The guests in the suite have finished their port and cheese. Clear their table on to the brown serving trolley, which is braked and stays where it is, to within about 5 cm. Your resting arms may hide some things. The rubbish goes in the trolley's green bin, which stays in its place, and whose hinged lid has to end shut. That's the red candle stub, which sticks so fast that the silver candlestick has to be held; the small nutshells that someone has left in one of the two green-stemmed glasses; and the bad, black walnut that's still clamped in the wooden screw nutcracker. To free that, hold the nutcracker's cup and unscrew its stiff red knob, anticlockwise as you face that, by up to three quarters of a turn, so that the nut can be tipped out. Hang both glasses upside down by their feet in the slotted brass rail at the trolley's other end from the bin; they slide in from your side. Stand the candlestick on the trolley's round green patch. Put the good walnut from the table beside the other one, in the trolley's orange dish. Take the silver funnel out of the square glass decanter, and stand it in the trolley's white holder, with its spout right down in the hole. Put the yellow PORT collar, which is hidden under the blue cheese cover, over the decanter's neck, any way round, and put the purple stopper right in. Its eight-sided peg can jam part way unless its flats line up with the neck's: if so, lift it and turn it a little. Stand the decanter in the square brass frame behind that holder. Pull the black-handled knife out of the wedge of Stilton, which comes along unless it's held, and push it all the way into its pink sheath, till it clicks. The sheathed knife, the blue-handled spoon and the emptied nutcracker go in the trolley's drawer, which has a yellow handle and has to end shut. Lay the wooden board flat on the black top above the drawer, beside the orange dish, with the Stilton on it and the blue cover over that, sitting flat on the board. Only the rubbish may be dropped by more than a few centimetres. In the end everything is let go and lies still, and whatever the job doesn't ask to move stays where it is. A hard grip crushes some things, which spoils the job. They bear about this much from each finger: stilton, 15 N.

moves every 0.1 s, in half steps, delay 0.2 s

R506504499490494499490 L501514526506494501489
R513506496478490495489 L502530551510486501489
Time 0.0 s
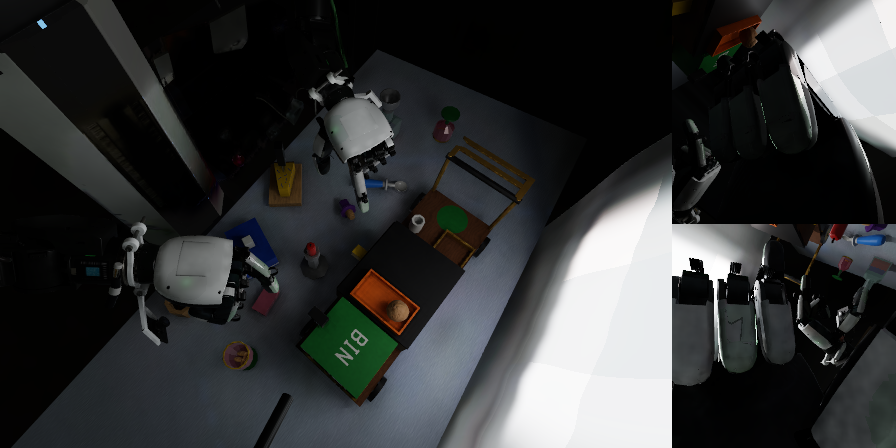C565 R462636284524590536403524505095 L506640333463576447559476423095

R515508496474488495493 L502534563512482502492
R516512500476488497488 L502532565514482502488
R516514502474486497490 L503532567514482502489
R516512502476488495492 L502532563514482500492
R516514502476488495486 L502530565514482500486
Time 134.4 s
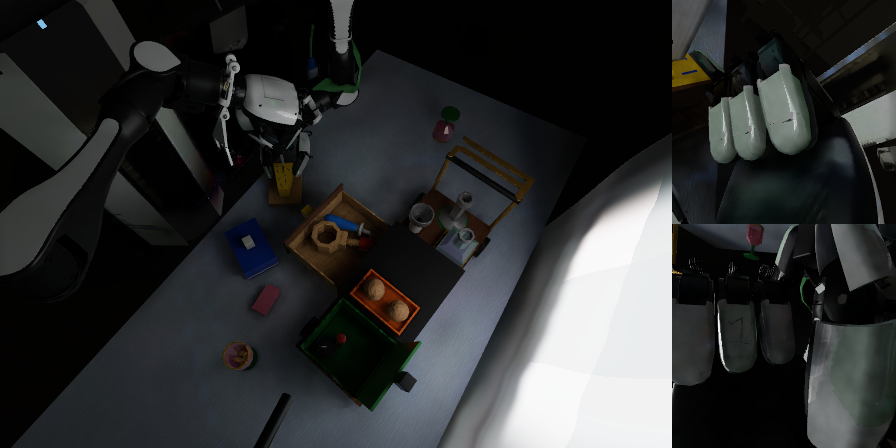C565 R472639360498587550400500496015 L472669358503557418400500497040

L500500498500500500512
L500500500500500500508
L500500500500500500507
L500500500500500500506
L500500500500500500505
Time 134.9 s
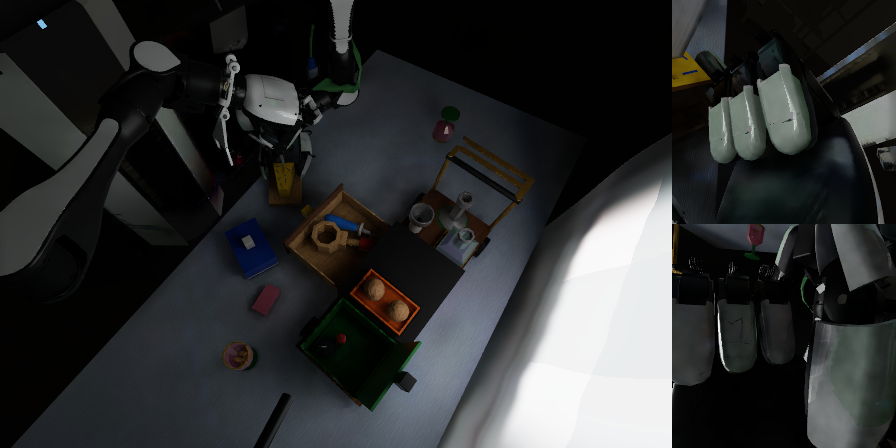C565 R473639360498587550400500496015 L472669358503557418400500497055

L500500500500500500505
L500500500500500500505
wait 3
R508490473501490494490 L498492528
R515478447499480490490 L499484556
R521474428500480488490 L495484568
R525472417500484486490 L497476542503490508500
R521470412500482484490 L494466513504480517500
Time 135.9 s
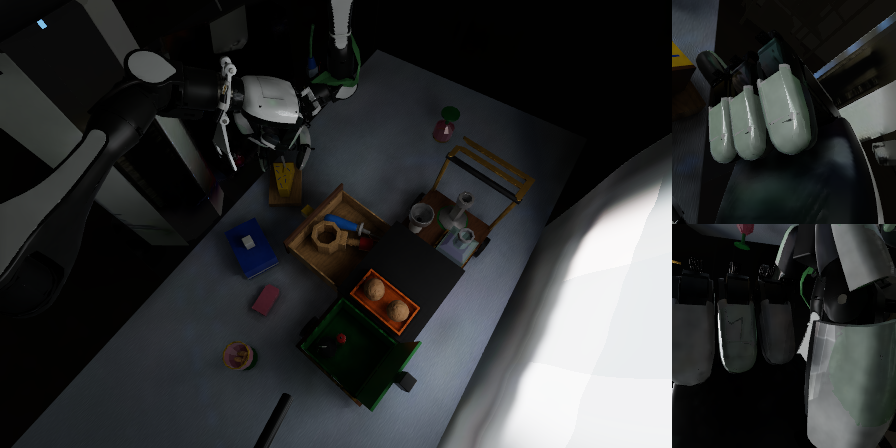C565 R474636355496587549402505483015 L471667366502557418400499497057

R516474421502486486490 L492466501502480518500
R514474419502486486490 L494468487502478518500
R511474417500482484490 L495472475502474518500
R509476427502488486490 L495476475500478516500
R508476420502490484490 L494480471500478516500
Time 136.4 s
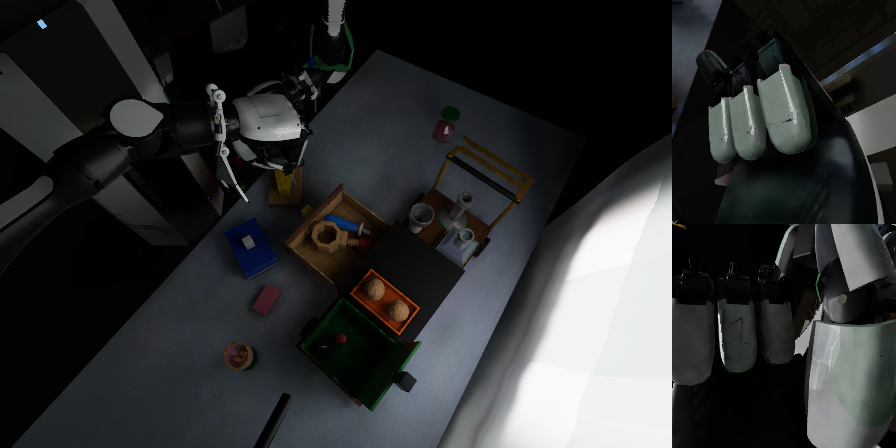C565 R477630340498587548409518463015 L471660365510559420403487479057

R505476416501486480490 L495482463502474518500
R501480430502488484490 L494486469500480516500
R498484423502490484490 L492488465500480518500
R494482421503486480490 L495490459501474520500
R493488432500488484490 L493490463500480518500
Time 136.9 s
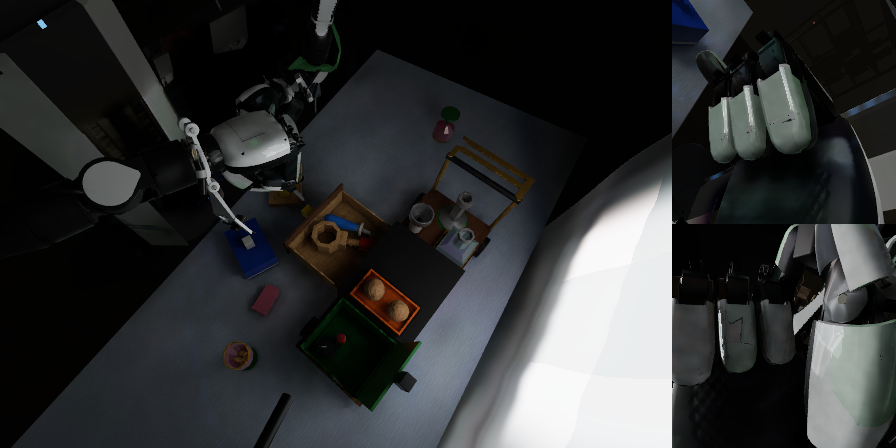C565 R478623326506586550418533453015 L471657358516561423411475461057

R489488426500490482490 L487490464500480518500
R486484424501486478490 L491492459499476520500
R484486435502490484490 L490492464500480518500
R483488429500492482490 L488494464500480518496
R479482427501486476490 L493494461499476520500
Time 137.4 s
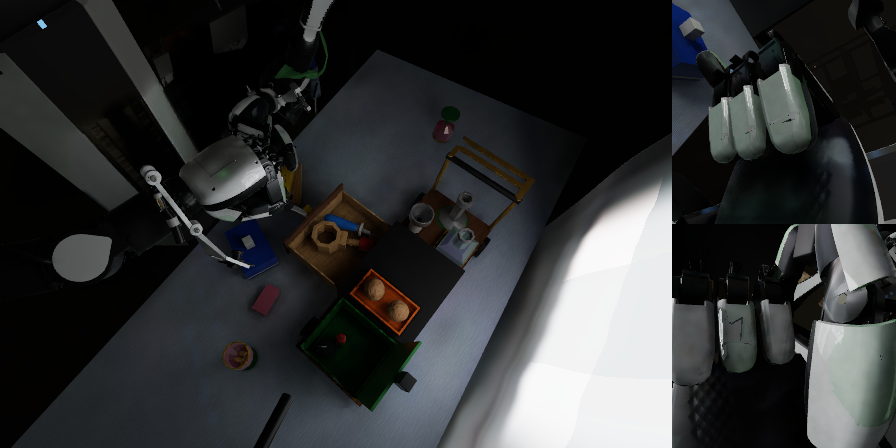C565 R476618312514584552433547443015 L470655349522564427425463445057

R480486439502488482490 L492494465500480518500
R476488432500490482490 L488494464499482520500
R473482430501488476490 L491496461501478522500
R473486442503488480490 L492494465499480520500
R474488436500492482490 L488494464499482520500
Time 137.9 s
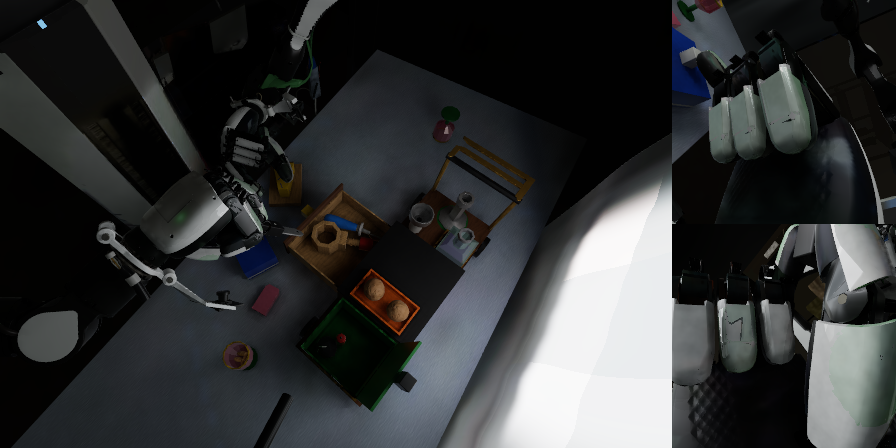C565 R471612300525579556452560436015 L470654341526569432444454432057

R470484436499488478490 L493498459499478522500
R471484446501488480490 L493496463499482520500
R485498464499496492490 L489496460499480522500
R494506485 L494498453501474526500
R498504498 L493498445500472530500
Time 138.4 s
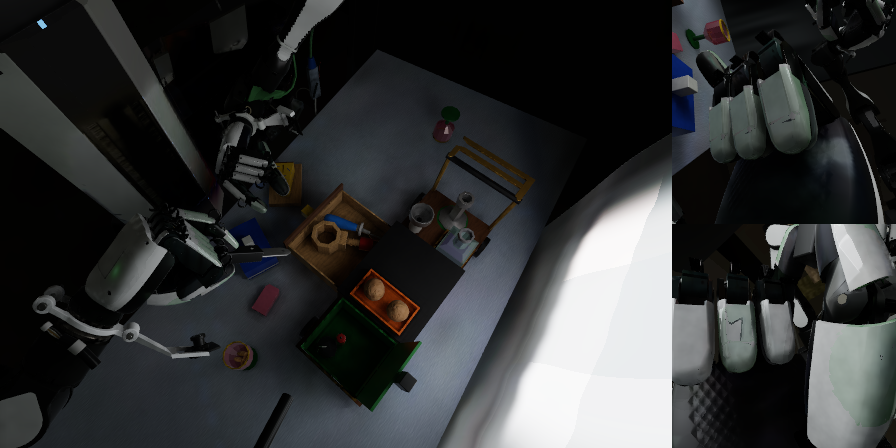C565 R466608286533575557466566433015 L470654333527573437464447423057

L489494444500472532500
L489494444500472532500
L489492442500474532500
L492490440500474532500
L494490441500472530500
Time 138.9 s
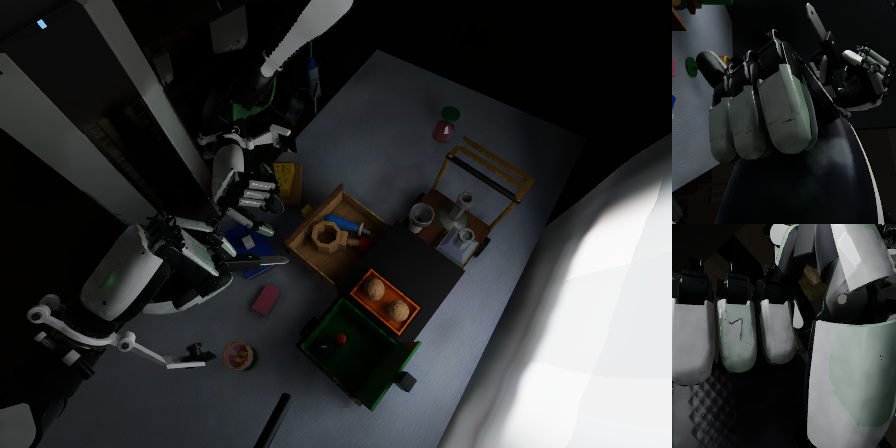C565 R466608286533575557466566433015 L471654320522581446499444417057

L494490439500472530500
L490490438500474530500
L490490438502474531500
L488492440502474531500
L481498443502474531500
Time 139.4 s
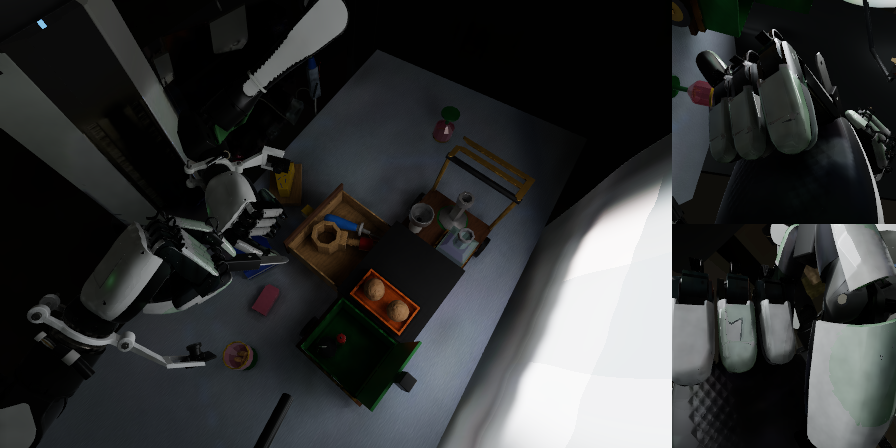C565 R466609286533575557466566433015 L472654308514587453534452419057

L477504445504474529500
L470510448506474529500
L468510448506472529500
L470512452507472527500
L472514454507472527500
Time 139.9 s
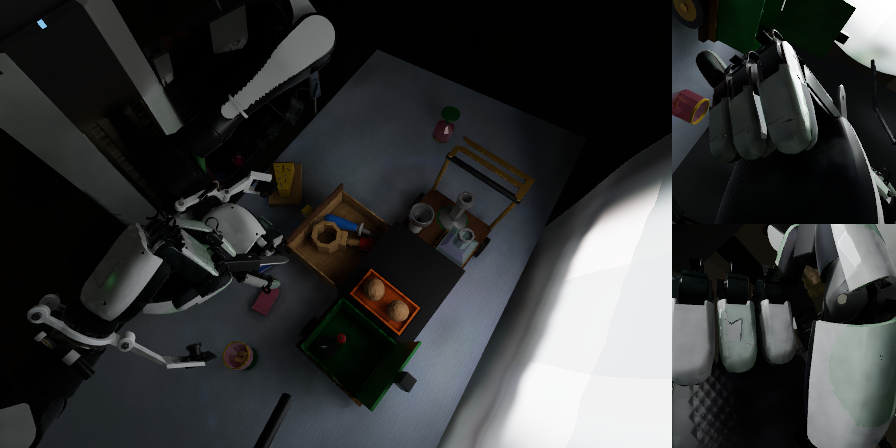C565 R466609286533575557466566433015 L468656296501592460563469429057

L485520460509472525500
L496522467509474523500
L503516478506482515500
L506514489505488511500
L505514495505490509500
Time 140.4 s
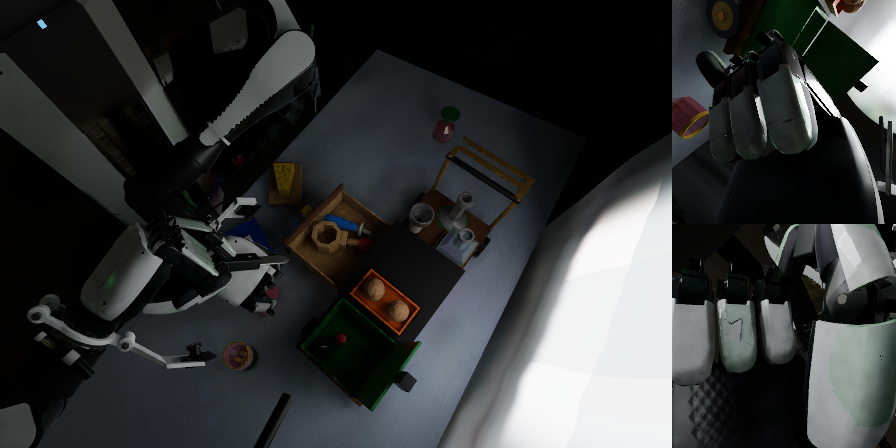C565 R466609286533575557466566433014 L465661289490594466582488443057

L506514499505492509500
L508512497503492508500
L506512499503492508500
L508512499503492506500
L508508499503494506500
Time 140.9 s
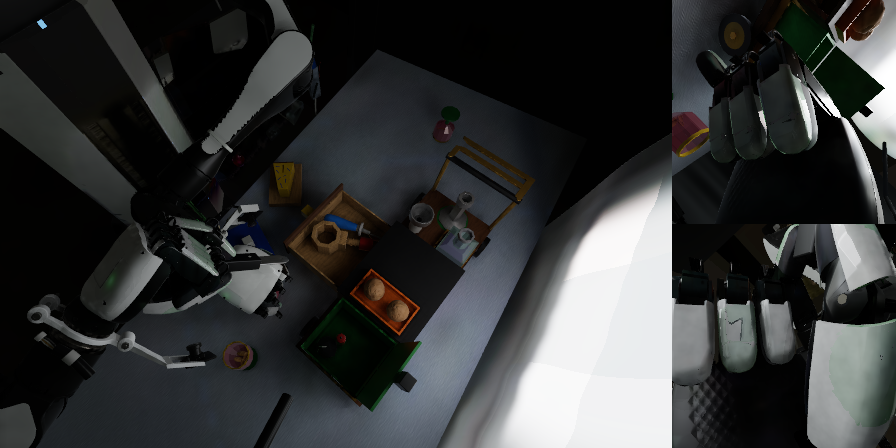C565 R466609286533575557466566433014 L466665289485594469586497449057

L504504497
L502500496
hold
hold
hold
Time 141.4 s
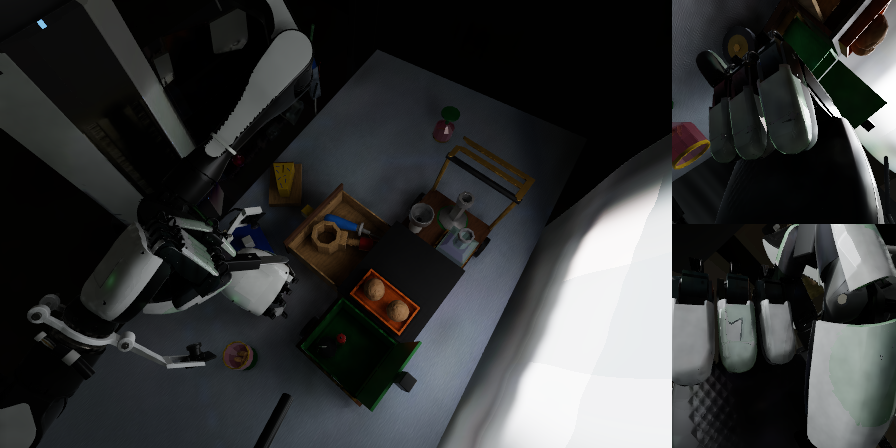C565 R466609286533575557466566433014 L467666289483594470587500451057

L500514498
L500526498
L502532500
L498530504
L498524504
L498520500
L498518500
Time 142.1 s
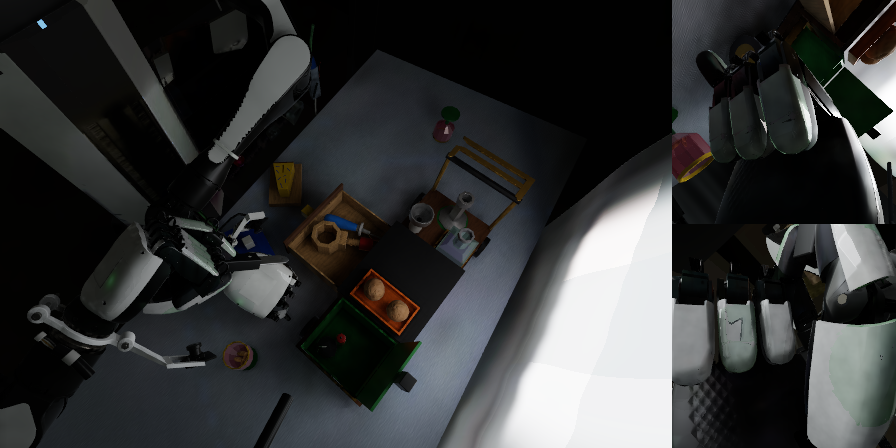C565 R466609286533575557466566433014 L468671289483594469588500452057

L498520502
L498514502
L498514502
L498514502
L498510502500500498460
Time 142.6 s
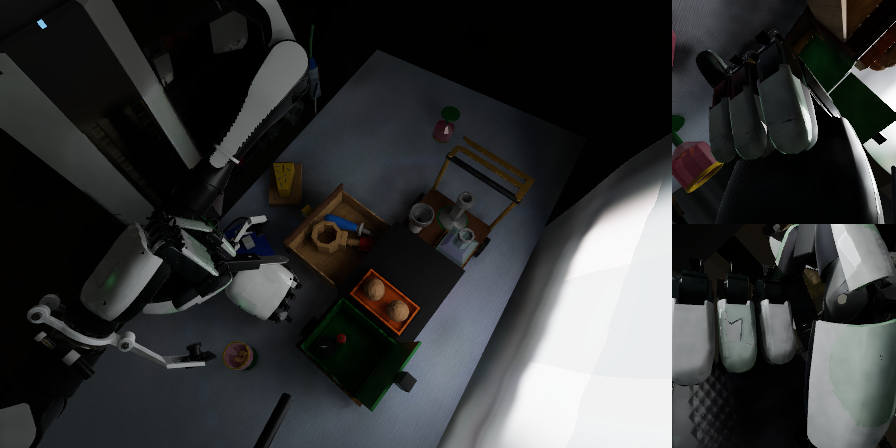C565 R466609286533575557466566433014 L468674289483594469588500452057

L498506504500500498460
L498502502500500500460
L498502502500500500473
L500502502500500500475
L500502502500500500475
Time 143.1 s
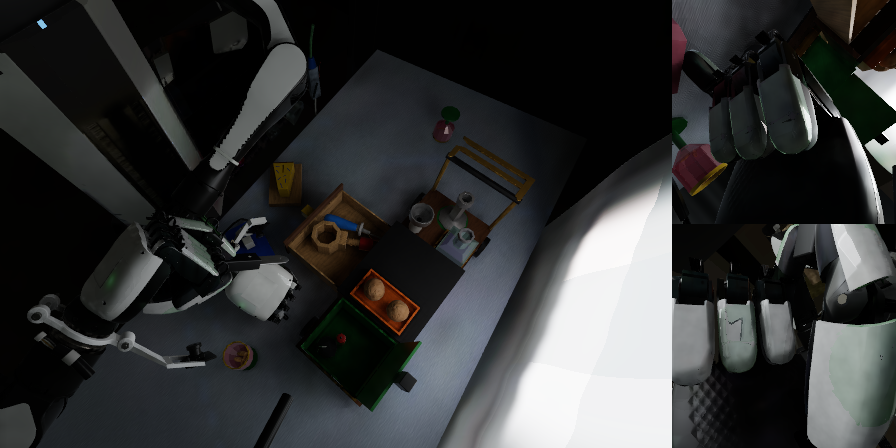C565 R466609286533575557466566433014 L468675288483594469587500452028

L500502502500500500475
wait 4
L500466502
L500430502
L495424505484504500490
L499430506466508500490
L498448528464510501490
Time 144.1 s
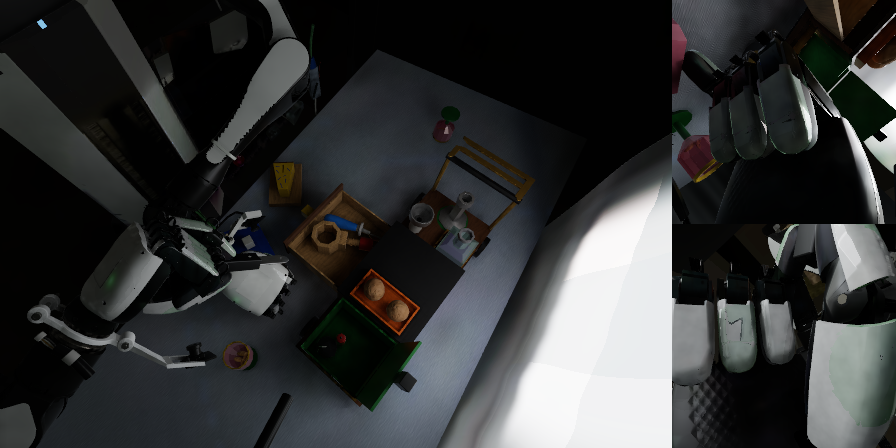C565 R466609286533575557466566433014 L466667289482592466587498451028

L499458542467510502490
L511460542467510502490
L521460539465510506490
L537472541467506506490
L547480542469506506490
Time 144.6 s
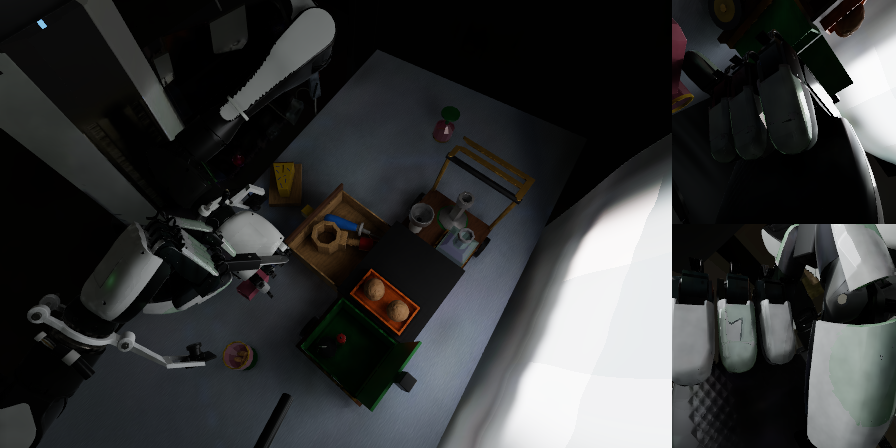C565 R466609286533575557466566433014 L464656295475576440583485446028

L569472529469508506490
L587460515469510504490
L594440504474516499490
L591430500477522493490
L581430494476526495490
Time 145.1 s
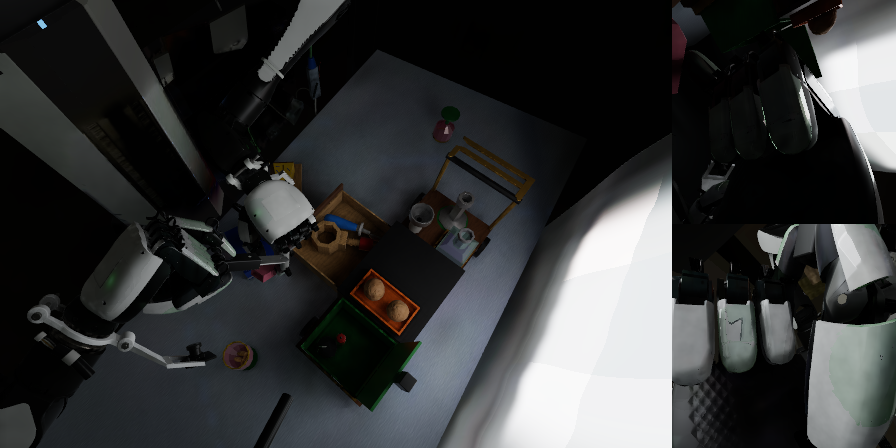C565 R466609286533575557466566433014 L476649299462554425579476443028

L578434492479526493490
L569442493483526494490
L560440490483526494490
L541464495491516493490
L530486500497502494490
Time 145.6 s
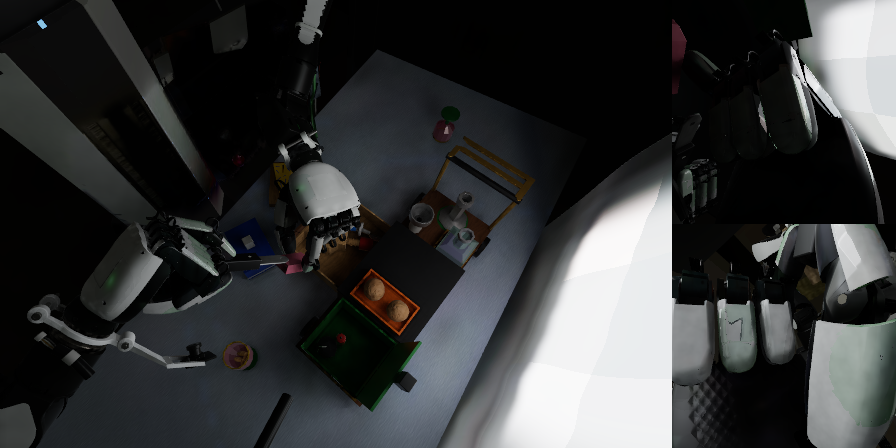C565 R466609286533575557466566433014 L488633296442539428563464431028

L512496502
L502496498
L500496498
L500496498
hold
R502506500
R506510501502502502490
R508514503
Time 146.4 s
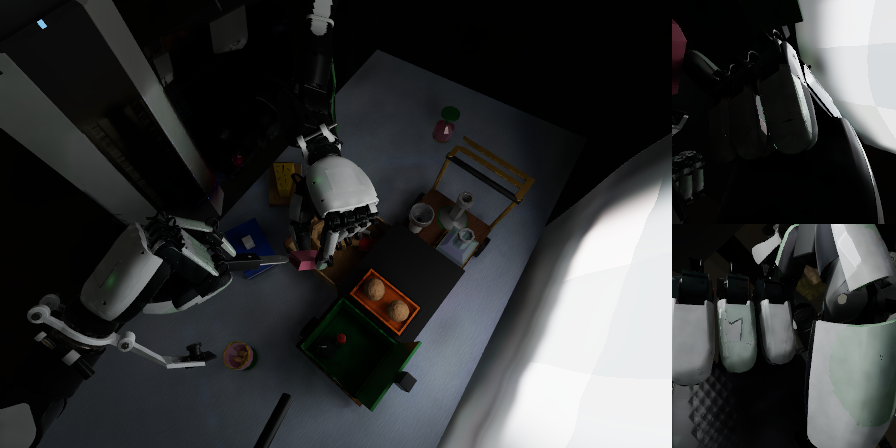C565 R466609286533575558466566433014 L492631296443540428561462431028

R508514503499502504490
R510514503
R512512504
R511510506
R511510506
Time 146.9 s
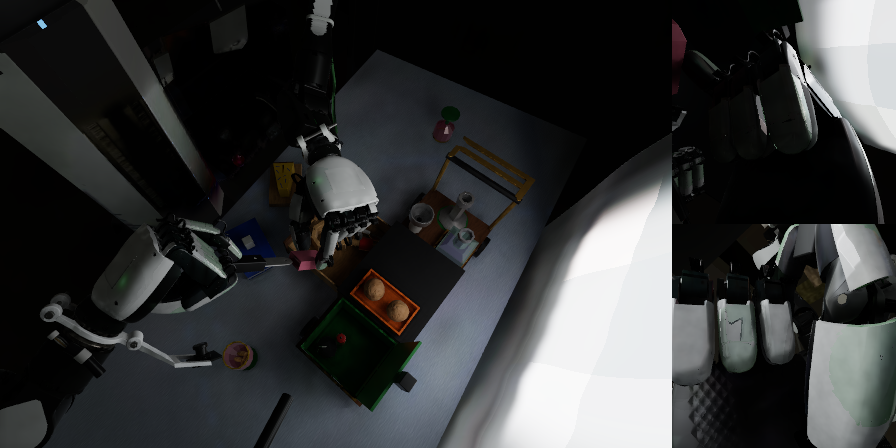C565 R467611287532575557464566434014 L492631296443540428561462431028

R511512506
R509510505
R511510506
R513512506
R511510506
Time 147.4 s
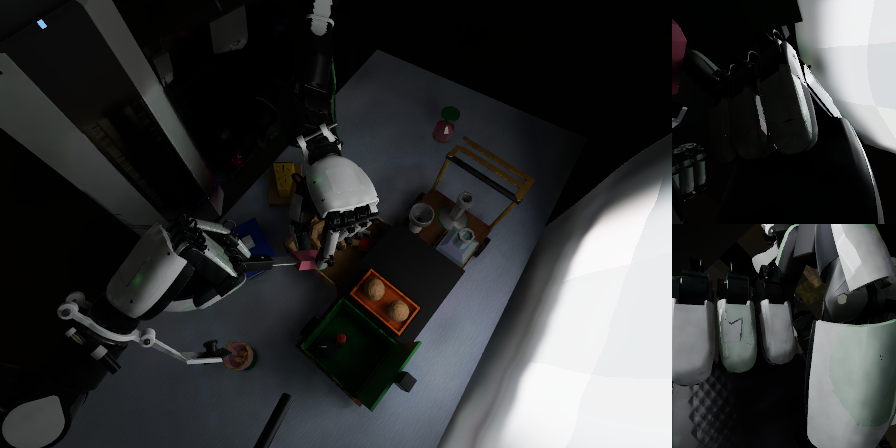C565 R469613288532575557464566434014 L492631296443540428561462431028

R511510506
R511510506
R509510505
R511512506
R511512506
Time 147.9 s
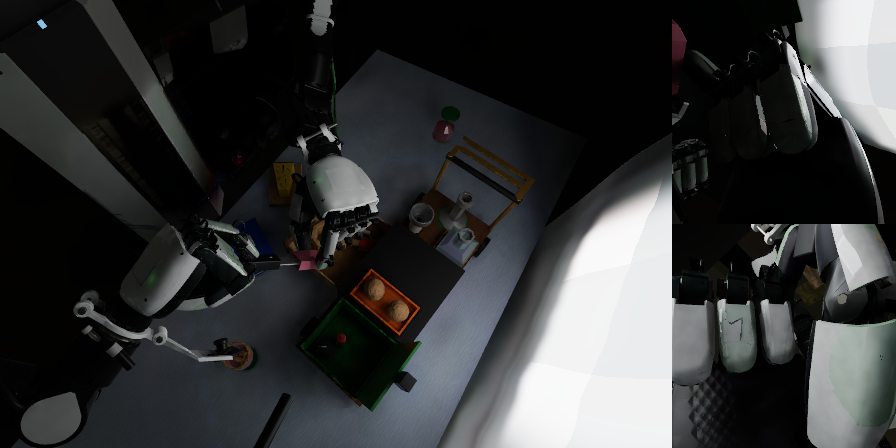C565 R472615288532575557464566434014 L492631296443540428561462431028

R511510506
R511510506
R511510506
R511510506
R511510506
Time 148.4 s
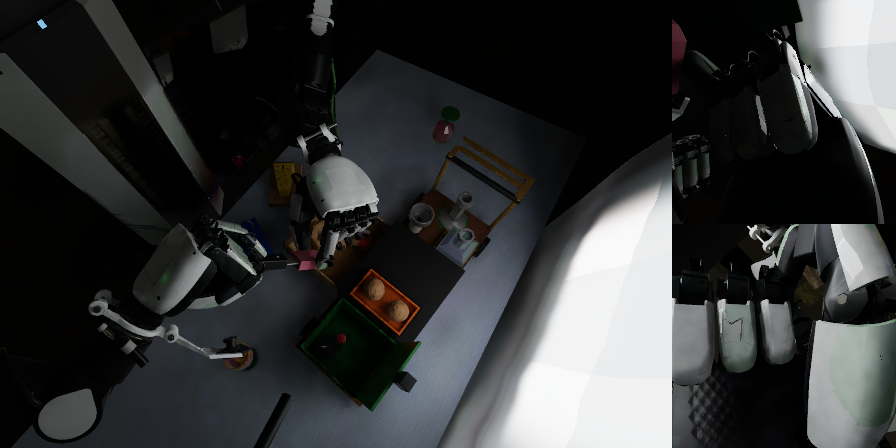C565 R474617289532575557464566434014 L492631296443540428561462431028

R511512506
R511510506
R511510507
R511512507
R511510507
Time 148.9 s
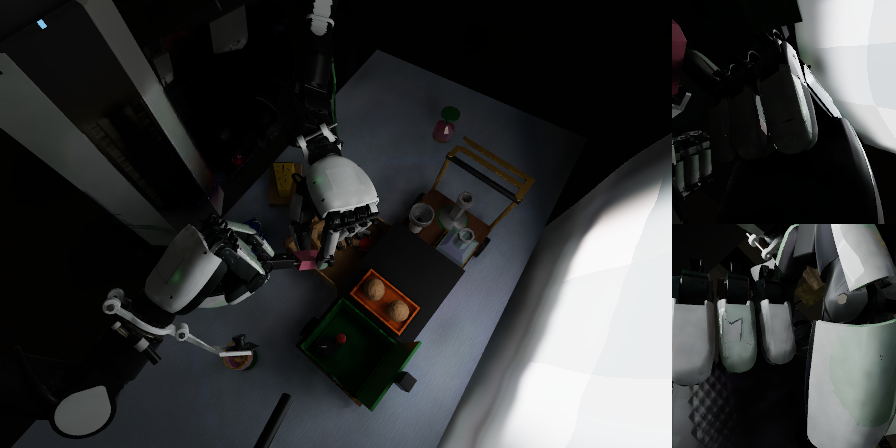C565 R476619290532575557464566434014 L492631296443540428561462431028

R511510507
R513512506
R511512507
R500500500 L496498498
R500500500 L492496497
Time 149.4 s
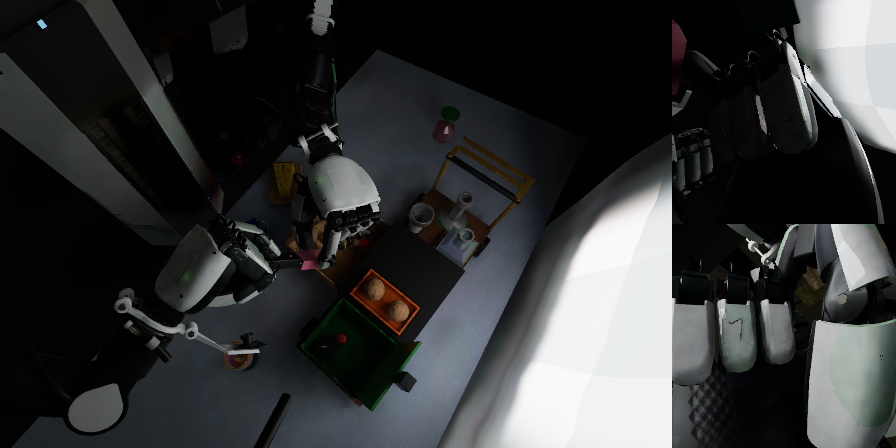C565 R478620291532575558464566434014 L493632296444541428562462431028

L492496497
R502504498 L496498498
R502504498 L496498498
R500502498 L496498498
R498502500
hold
R502504498
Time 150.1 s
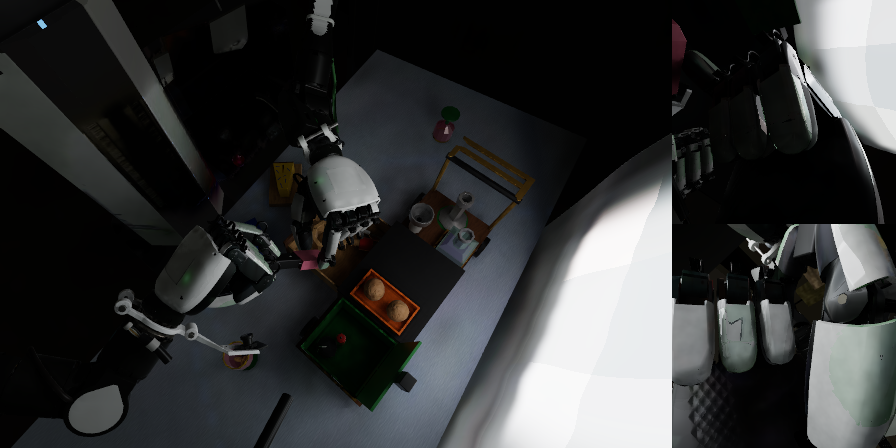C565 R478620290532575558464566434014 L493632296444540428561462431028

R504504499 L500500502500500500525
R504504499 L500500502500500500525
R502504498 L500500502502500500521
L510506503502498498512
R498496502 L516506504502498498508
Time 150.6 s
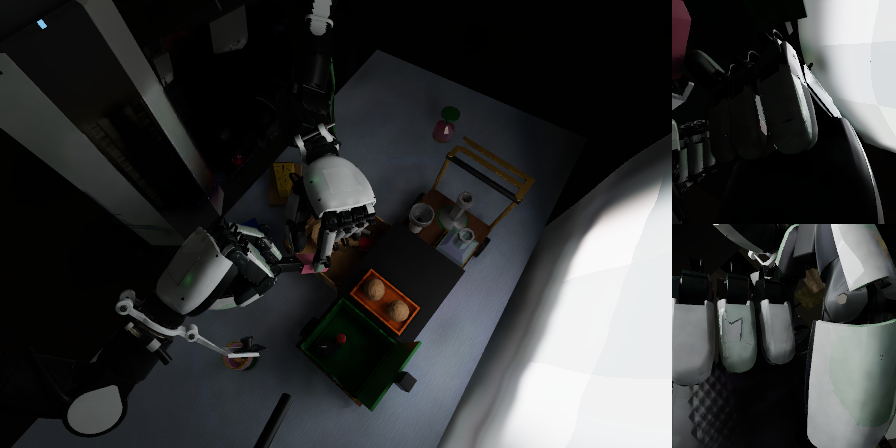C565 R478621289532576556463565434014 L490630295442539429560461430039

L514506504502498498506
L508502503502498498505
L504502502500500500505
L500502500500500500505
L502502500500500498505
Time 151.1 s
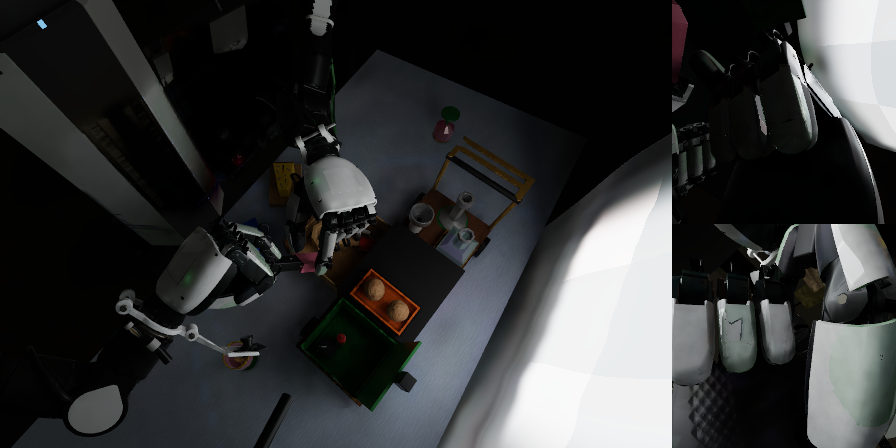C565 R478621290532576557463565434014 L491631295442539428561462431043

hold
hold
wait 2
R487512494490510499490 L509480521
R473524490482520500490 L519458541
R465528491483518504490 L527456542502498496500
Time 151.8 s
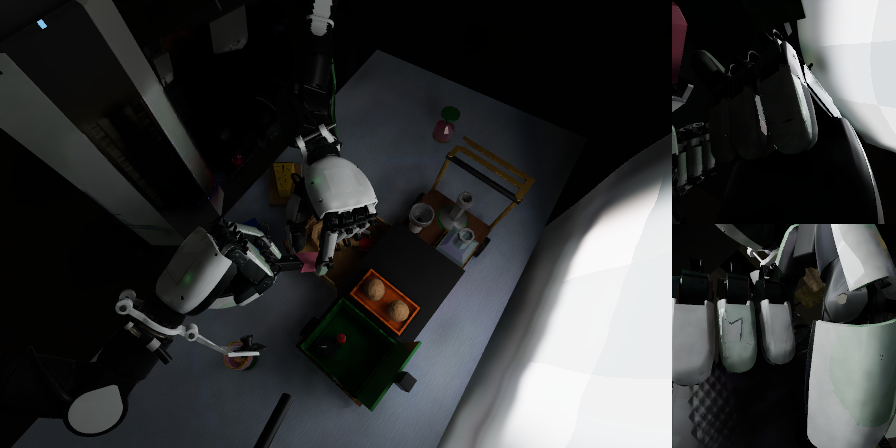C565 R478621290535576555463565434014 L491630296442539429560462430044

R458530511481520504490 L538472549506496483500
R458530531476524499490 L543492560514498472500
R463524536486514502490 L531498544511498479500
R466526546487510504490 L528508548513496479500
R474526543482516500490 L527516558515498474500
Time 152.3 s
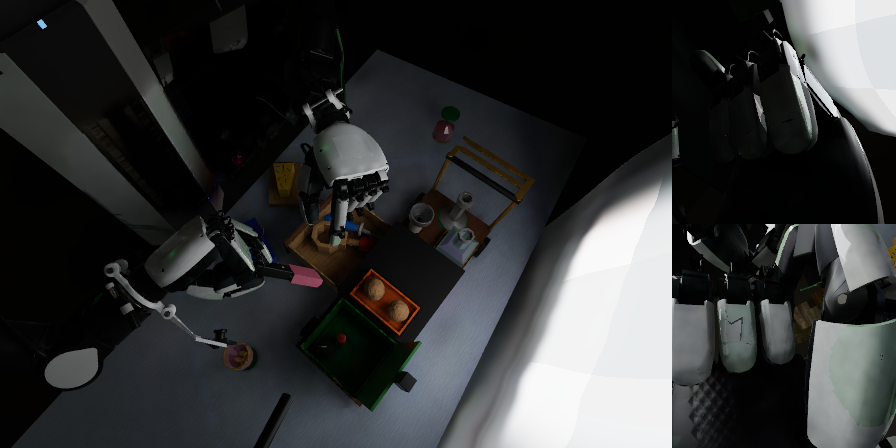C565 R471627294544583536453555431014 L499625307449550430556459429044

R477524535488512502490 L516514546512500481500
R477526552489506505490 L524512551515498480500
R486524549484512500490 L527518560517500474500
R486522543490508503490 L518514549515500480500
R491524553492502503490 L522512551515498480500
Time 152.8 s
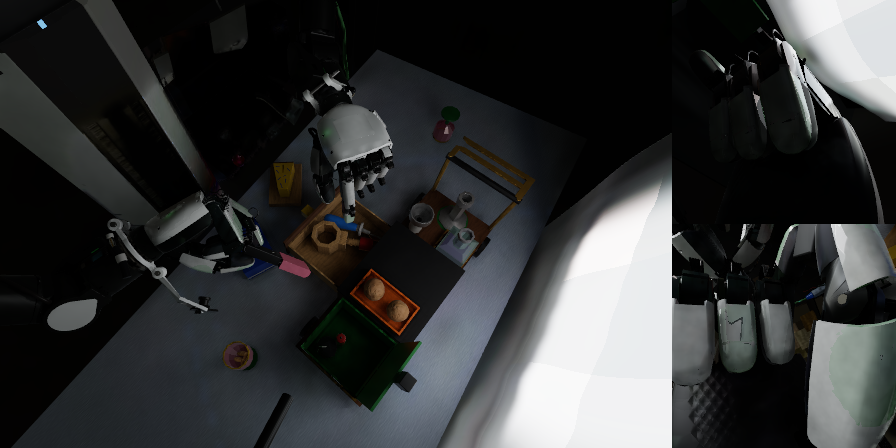C565 R469630298551585514444546431014 L503629319460567438548458423044

R501520557486504496490 L525514560517500474500
R500518548492502499490 L518510547514500482500
R507520555494500499490 L522508549517498480500
R522518551487504494490 L525510560519500474500
R516516546492500497490 L518508547514500482500
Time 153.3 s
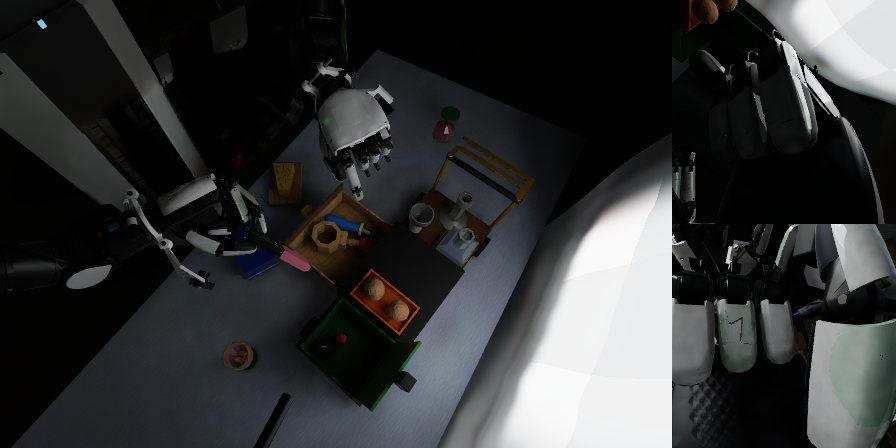C565 R469635307553585502441539429014 L508633330474581447541460418044

R532518547492500497490 L520508549516500482500
R554518533483506492490 L527508558519500474500
R544514532493502495490 L520504545514500482500
R539520527498498498490 L520502545516502482500
R543526510496500498490 L525502556521502477500
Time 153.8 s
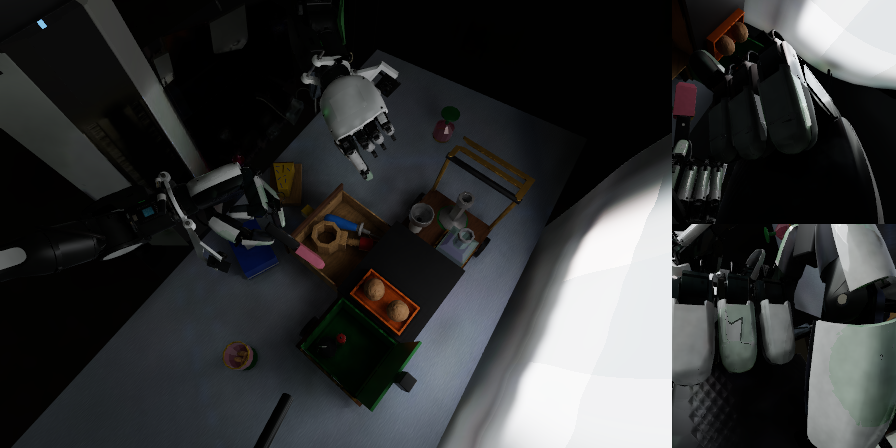C565 R477640312555583489438532429014 L514636343489591461534467412044

R534520500 L520504545516500484500
R527526495 L520500545516500482500
R525534491 L527500556521502477500
R526540487 L531500569528504473500
R523542481 L535498569528504471500
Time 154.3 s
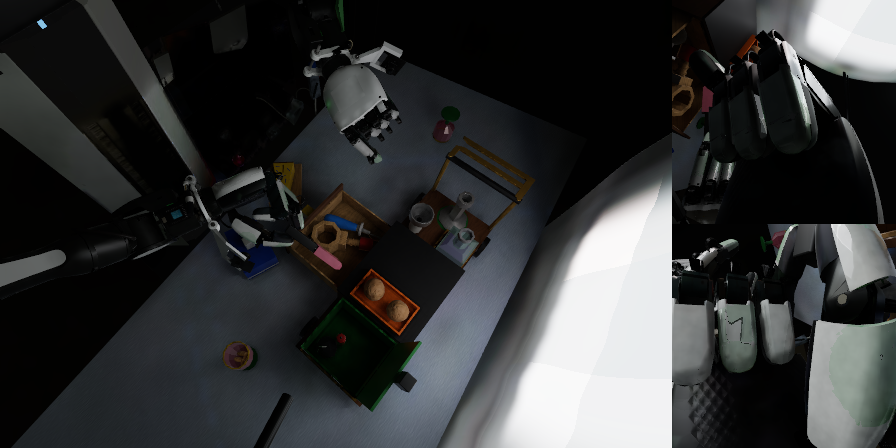C565 R484645312557582489438533428014 L519637354504597476527476407044

R513526492 L521496541516502482500
R508514497 L517496537514502486500
R506510499 L517494537516502486500
R506508499 L521494541518502484500
R504506501 L513496524511502489500
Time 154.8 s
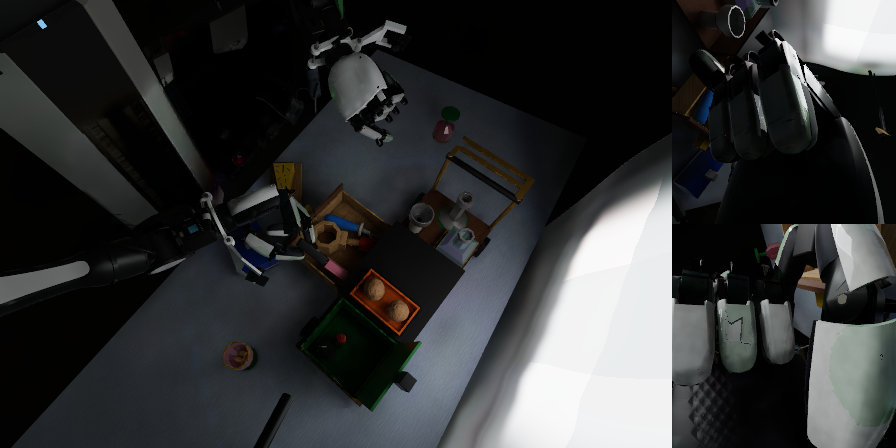C565 R487651309556582488438532429014 L525636366520598492521488403044

L512496520509502491500
L512496520509502493500
L512496520509500493500
L510496517507500493500
L508496513505500493500
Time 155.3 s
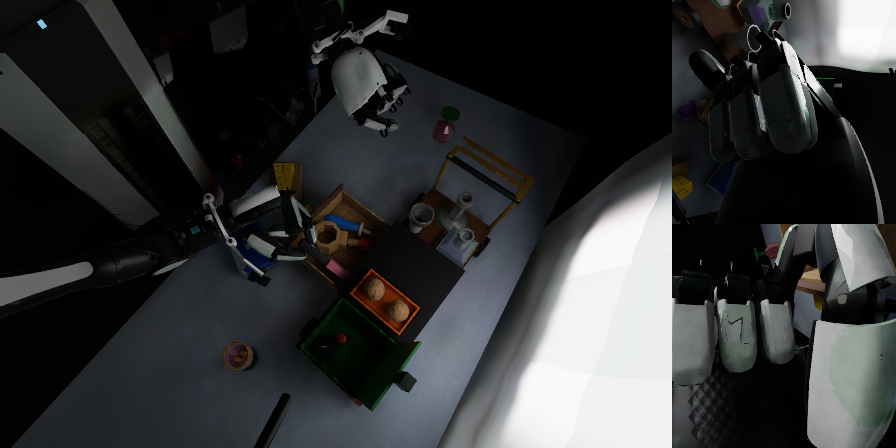C565 R487652309556582488438532428014 L528636371527596501519496402044

L508496513507502493500
L506496513507502495500
L508496513507500495500
L505498509
L502498502
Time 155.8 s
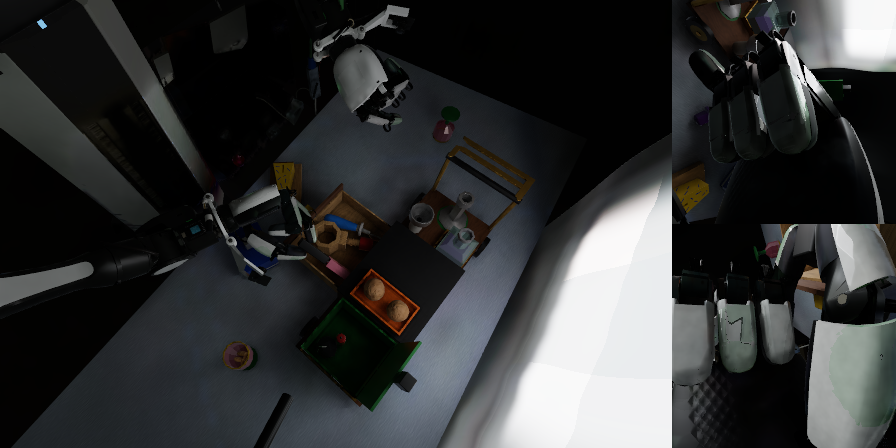C565 R488652309556582488438532428014 L529635375532594506518500402044

hold
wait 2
R500500500500500500519
R500500500500500500519
R500500500500500500515
R500502500500500502509
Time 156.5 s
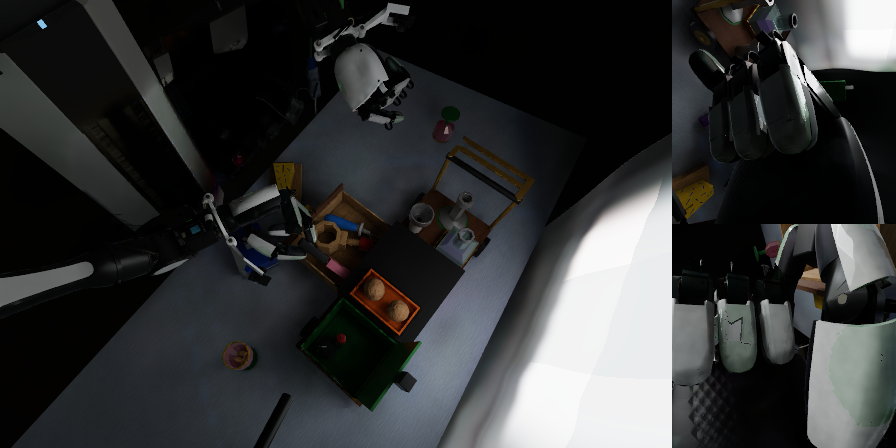C565 R488651309557581488438532428018 L530635375533594507518500402044

R500502500500500502507
R500502500500500502506
R500500500500500500505
R500500500500500500505
R500500500500500500505
